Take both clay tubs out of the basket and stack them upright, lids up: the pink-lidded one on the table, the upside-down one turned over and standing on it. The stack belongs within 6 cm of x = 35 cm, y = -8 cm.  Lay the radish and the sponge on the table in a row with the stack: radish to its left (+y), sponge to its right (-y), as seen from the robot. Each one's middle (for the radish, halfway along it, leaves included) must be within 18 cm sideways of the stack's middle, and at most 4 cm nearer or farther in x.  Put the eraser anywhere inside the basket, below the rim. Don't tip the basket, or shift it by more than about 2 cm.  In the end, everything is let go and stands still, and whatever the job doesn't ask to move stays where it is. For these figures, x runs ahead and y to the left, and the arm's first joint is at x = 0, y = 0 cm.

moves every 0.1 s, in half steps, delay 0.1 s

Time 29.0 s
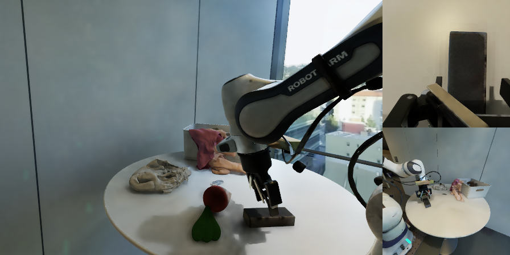C508 R558571377532595503513498401072e612462294

R492536502
R494536501
R494534501
R495530503
R495524503
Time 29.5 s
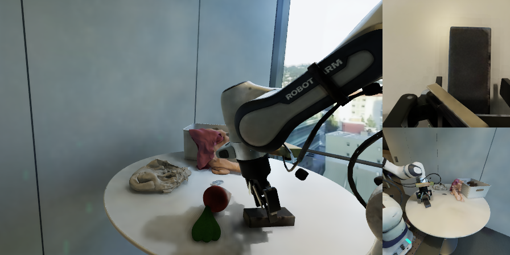C508 R557575377532595502513498401072e611461295

R495518503
R495516503
R495514503
R496514502503498503460
R498510501501498502460
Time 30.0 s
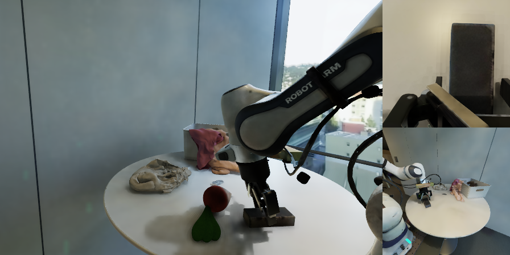C508 R557576377531595503513499401070e611461296

R500504500501500502460
R499500498500500500460
R499498498500500500460
R499498498500500500460
R499498498500500500460
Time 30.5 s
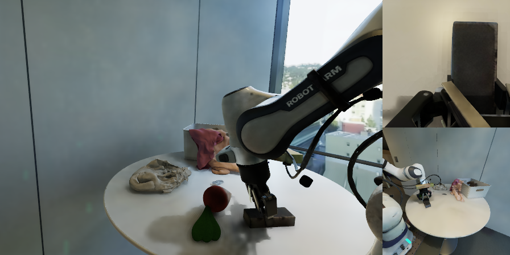C508 R557577378530595504513500401047e611461296

R499498498500500500460
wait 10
R502474499
R502448499
R505422540500494500490
R507402578501490502490
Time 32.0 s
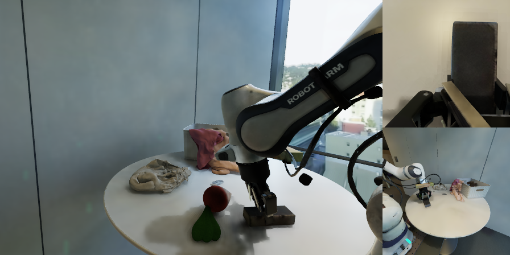C508 R556573378531595505514501401047e611461295

R512408598499486503490
R517424603496488502490
R518438600496488500490
R516460577494490496490
R513466576494490496490
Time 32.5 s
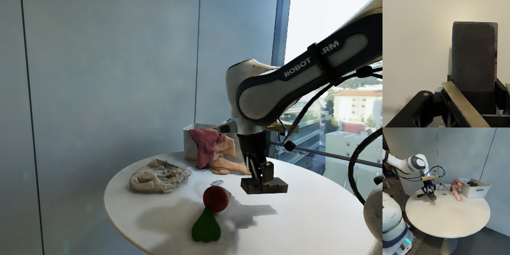C508 R557559394527596511520505402047e611461297

R511466581494490496490
R512462593494490496490
R513470580492492497490
R513470584492492497490
R514470588492490497490
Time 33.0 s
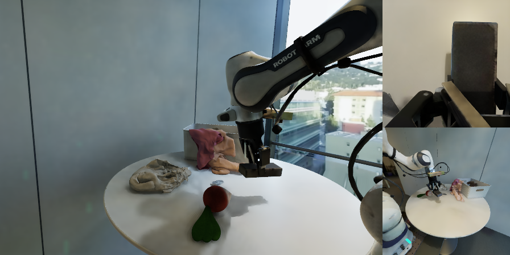C508 R558552406527596512525506403047e608458303

R514466597494490496490
R514474582494492496490
R513474586494492496490
R515474590492490497490
R516470601495488498490
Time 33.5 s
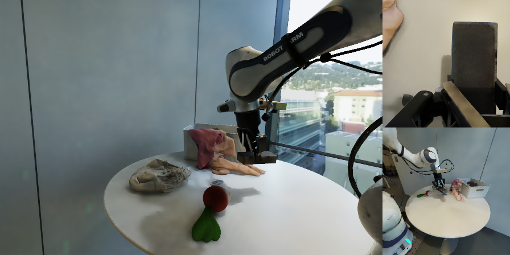C508 R559546420526595514529506405047e604456310

R517478585493490499490
R517478589495490498490
R516478592494490496490
R517474603494490496490
R513482586494492496490
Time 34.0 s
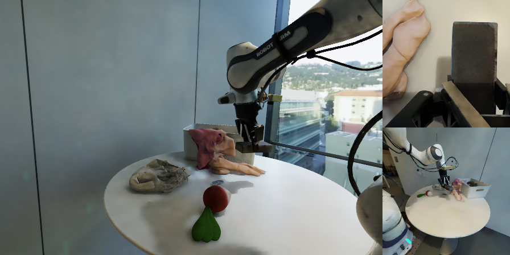C508 R560540434524596516534507406047e601455319

R516482592494492496490
R517482594494490496490
R519478603495488498490
R520484586492490497490
R520486590492490497490
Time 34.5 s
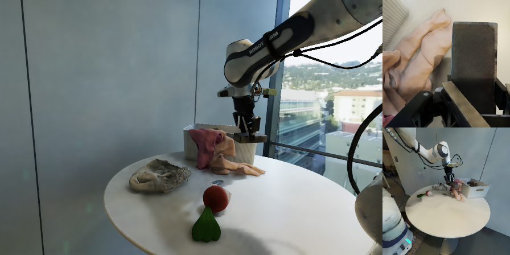C508 R561534448523596518539508408047e598454328

R519488595492490497490
R517486604493488499490
R517492589493492499490
R518496591493490499490
R516496596491490500490
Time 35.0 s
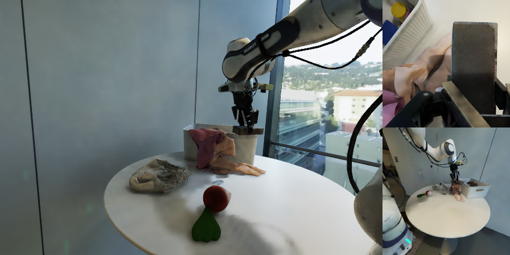C508 R562530462522595520543509410047e594455338

R516496605491488500490
R514500588491490500490
R514506593490490502490
R511508596490490502490
R514506606491488504490
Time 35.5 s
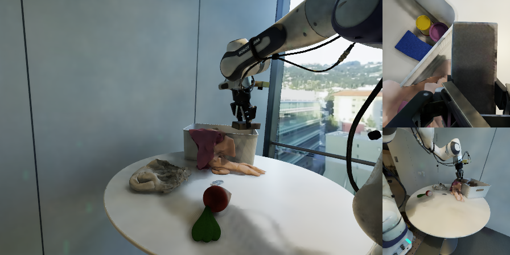C508 R563527477522595521548508413047e591458349

R513510589491490504490
R512516593491490504490
R512520598490488502490
R512522607493488503490
R513524591493490503490
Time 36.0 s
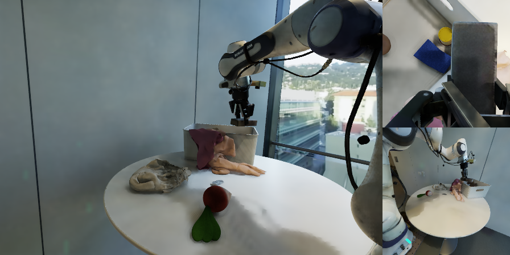C508 R564525492520596522553509416047e588464361

R514534593493488503490
R514542597493488503490
R513548604493486503490
R513546586493488503490
R515558585495488503490
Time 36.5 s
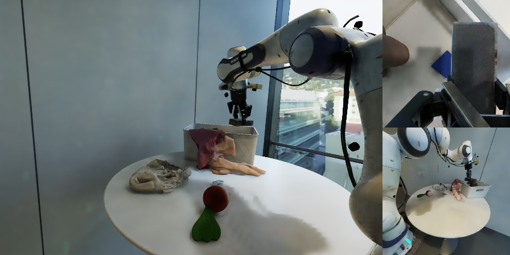C508 R565528506518596523558509419047e585472374

R514570584496488502490
R513578586496486502490
R512570574497488503490
R515578575500490504490
R515586575502490504490
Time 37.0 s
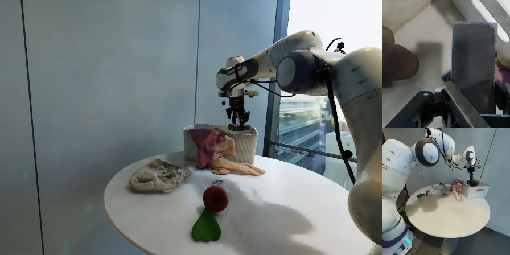C508 R566537517518595524562508422047e584481384

R516594578504490505490
R515584566503490503490
R521588565504494505490
R524590566504496505490
R527596569506496504490
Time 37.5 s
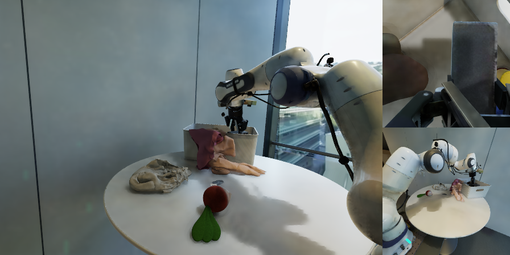C508 R567549526517595528564511424047e583489390

R527584558504496505490
R530586561505502506490
R531582563508508507490
R531578563508510507490
R530574559508512507490
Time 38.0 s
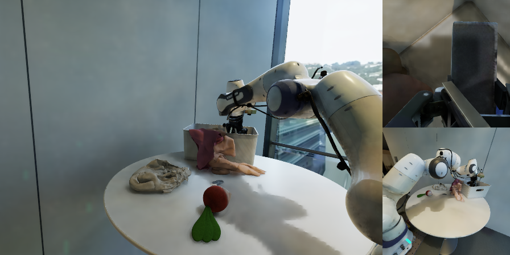C508 R569560535516594531562515423047e584497395

R528566551506512508490
R523562540505508506490
R520558528503506505490
R518554520
R517550514
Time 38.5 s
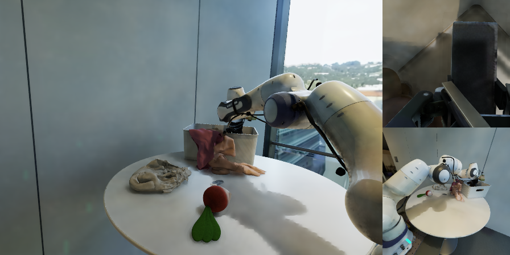C508 R571567540516593533558518421047e584504399

R519548513
R518548511
R520550510
R520546510
R521542508
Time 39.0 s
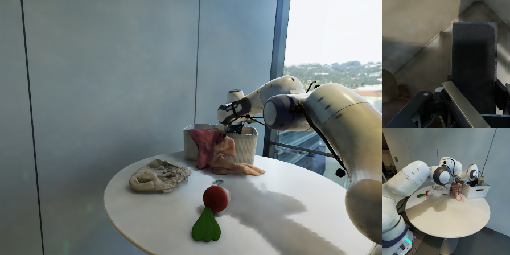C508 R570570540516593533558518421047e584505400

R521536508
R521532508
R521532508
R521532508
R519528507
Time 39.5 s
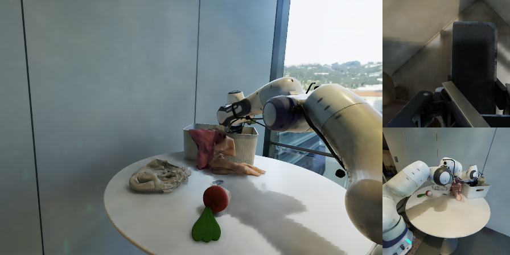C508 R571572541516593533557519420047e584506400

R513520505
R505510502
hold
hold
hold
